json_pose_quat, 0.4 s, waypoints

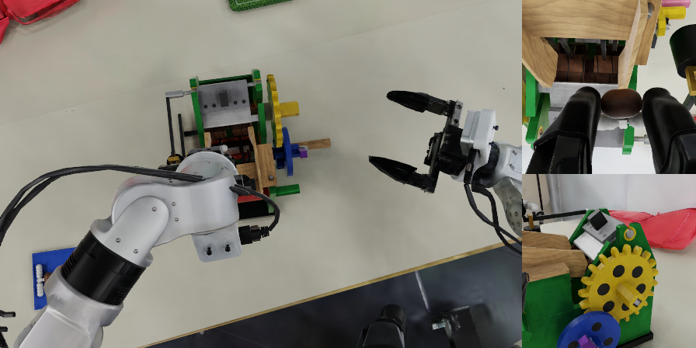R 317 -174 207, 55 83 10, 84 -55 -1, 81. L 330 42 206, 43 -8 -90, 14 99 -2, 18. Camera 149 32 835, 24 -7 -97, -27 -96 0
{"right": {"position": [0.317, -0.174, 0.207], "rotation": [0.356, -0.591, -0.314, -0.652], "gripper": 0.081}, "left": {"position": [0.330, 0.042, 0.206], "rotation": [0.222, 0.066, 0.972, -0.027], "gripper": 0.018}}

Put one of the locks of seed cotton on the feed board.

{"right": {"rotation": [0.356, -0.590, -0.314, -0.653], "gripper": 0.082}, "left": {"position": [0.344, 0.017, 0.192], "rotation": [0.231, 0.069, 0.970, -0.018], "gripper": 0.016}}
